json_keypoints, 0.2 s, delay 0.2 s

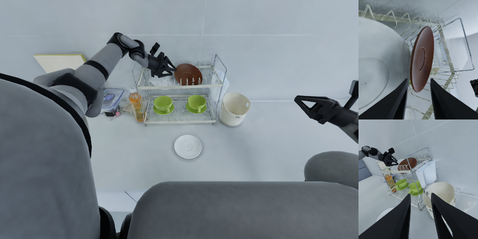R 433 -368 286, 71 70 6, 69 -67 -28, 30. L 659 97 285, 38 -77 -51, -30 -62 72, 33. Base. Camera 63 61 563, 70 1 -72, 0 -100 0
{"right": {"points": [348.5, -452.5, 278.8, 416.3, -351.3, 292.7, 450.6, -384.8, 278.9]}, "left": {"points": [613.9, 189.5, 346.0, 651.3, 80.1, 304.2, 667.2, 113.3, 265.5]}, "base": [0.0, 0.0, 0.000]}

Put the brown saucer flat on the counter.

{"right": {"points": [348.4, -452.6, 278.9, 416.1, -351.3, 292.8, 450.8, -385.1, 278.9]}, "left": {"points": [619.4, 182.7, 337.2, 657.3, 73.2, 296.1, 673.2, 106.5, 257.1]}}
